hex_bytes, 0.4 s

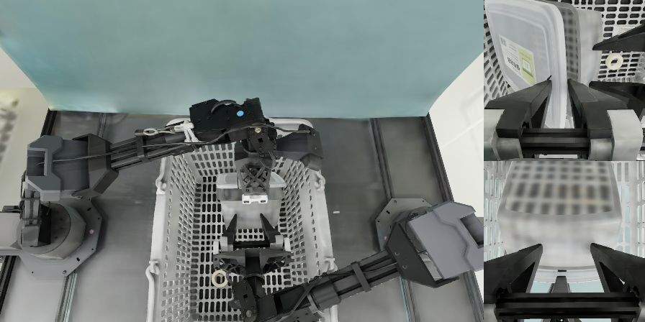R 29 661 143, -3 46 89, -100 1 -4, 47. L 32 606 212, 2 98 -18, 3 -18 -98, 15. Camera 840, 2 92 40, 100 -2 0

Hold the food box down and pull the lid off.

8008037FE8008008004788048047F480A80A7E9FFF
